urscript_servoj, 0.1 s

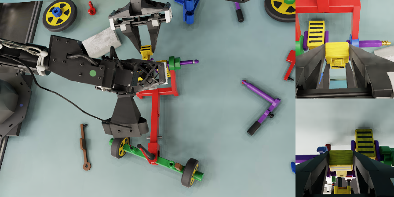R joints -28 49 -36 31 97 55, 142 18 71, -59 -3 -81, 6 -100 0, 27. L joints -5 25 -5 23 75 73, 40 11 109, 41 4 -91, -8 100 0, 27. Camera -244 -205 707, 34 29 -89, 10 -96 -27
servoj([-0.4948, 0.8514, -0.6227, 0.5460, 1.6887, 0.9612]) # right
rq_move(153) # right
servoj([-0.0954, 0.4304, -0.0915, 0.3962, 1.3113, 1.2715]) # left
rq_move(153) # left

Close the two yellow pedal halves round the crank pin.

servoj([-0.4895, 0.8332, -0.5953, 0.5477, 1.6741, 0.9614]) # right
rq_move(197) # right
rq_move(197) # left
